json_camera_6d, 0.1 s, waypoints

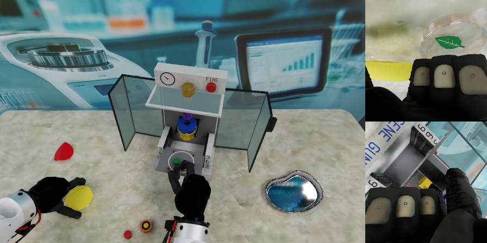R -16 140 665, -62 -56 54, -78 45 -43, 16, tips -31 -112 210, -32 -150 208, -15 -109 143, -2 -110 132, 8 -111 124. L -353 254 731, 41 59 70, -17 -70 69, 82, tips -57 75 209, -55 183 209, -10 112 139, 3 112 130, 13 114 120. Camera 715, 0 -70 -72
{"right": {"position": [-0.016, 0.140, 0.665], "rotation": [0.000, 0.695, 0.719, -0.784, 0.447, -0.431], "gripper": 0.016, "thumb": [-0.031, -0.112, 0.210], "index": [-0.032, -0.150, 0.208], "middle": [-0.015, -0.109, 0.143], "ring": [-0.002, -0.110, 0.132], "little": [0.008, -0.111, 0.124]}, "left": {"position": [-0.353, 0.254, 0.731], "rotation": [-0.897, 0.403, 0.182, -0.174, -0.700, 0.693], "gripper": 0.082, "thumb": [-0.057, 0.075, 0.209], "index": [-0.055, 0.183, 0.209], "middle": [-0.010, 0.112, 0.139], "ring": [0.003, 0.112, 0.130], "little": [0.013, 0.114, 0.120]}}

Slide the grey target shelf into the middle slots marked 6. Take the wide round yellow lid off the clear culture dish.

{"right": {"position": [-0.016, 0.158, 0.648], "rotation": [0.002, 0.694, 0.720, -0.708, 0.509, -0.489], "gripper": 0.000, "thumb": [-0.031, -0.112, 0.210], "index": [-0.032, -0.150, 0.208], "middle": [-0.015, -0.109, 0.143], "ring": [-0.002, -0.110, 0.132], "little": [0.008, -0.111, 0.124]}, "left": {"position": [-0.313, 0.257, 0.728], "rotation": [-0.894, 0.403, 0.195, -0.167, -0.704, 0.691], "gripper": 0.067, "thumb": [-0.057, 0.075, 0.209], "index": [-0.056, 0.184, 0.209], "middle": [-0.010, 0.112, 0.139], "ring": [0.003, 0.112, 0.130], "little": [0.013, 0.114, 0.120]}}
